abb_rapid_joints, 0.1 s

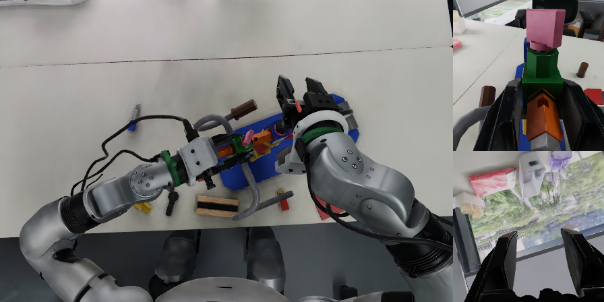R joints -152 -72 112 -1 -10 -26 47, 351 -94 349, 81 18 -56, -2 96 28, 35. L joints -59 65 -42 -32 -82 27 -2, 281 -19 219, 40 -88 -25, -91 -42 0, 26. Camera 176 -7 862, 15 2 -99, 3 -100 -1
T_ROB_R: MoveAbsJ [-152.1,-72.5,111.7,-1.3,-9.7,-26.1,47.4], vmax, fine, tool0;
T_ROB_R: g_MoveTo 35.3;
T_ROB_L: MoveAbsJ [-59.5,64.6,-41.7,-31.6,-81.5,26.7,-1.8], vmax, fine, tool0;
T_ROB_L: g_MoveTo 26.0;

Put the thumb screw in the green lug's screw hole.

T_ROB_R: MoveAbsJ [-152.5,-74.3,110.8,-0.7,-18.8,-35.2,38.3], vmax, fine, tool0;
T_ROB_R: g_MoveTo 35.5;
T_ROB_L: g_MoveTo 0.0;
